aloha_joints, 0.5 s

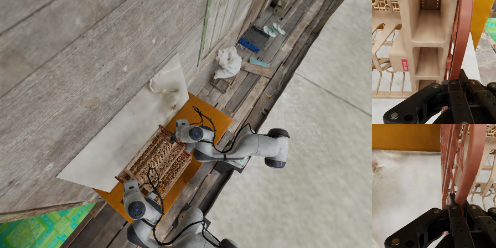R joints 2 -36 31 -129 5 122 26, 402 -51 474, 47 2 -88, -5 100 -1, 7. L joints 3 -50 1 -142 2 119 -1, 397 363 478, 45 3 -89, -5 100 0, 6. Camera 119 186 1576, 22 -30 -93, -80 -60 0
[0.045, -0.872, 0.022, -2.476, 0.028, 2.082, -0.015, 0.07, 0.031, -0.635, 0.544, -2.251, 0.091, 2.134, 0.454, 0.07]

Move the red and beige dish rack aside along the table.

[0.089, -0.842, 0.326, -2.381, 0.103, 2.042, 0.282, 0.00, -0.111, -0.360, 0.915, -1.879, -0.054, 2.021, 0.774, 0.00]
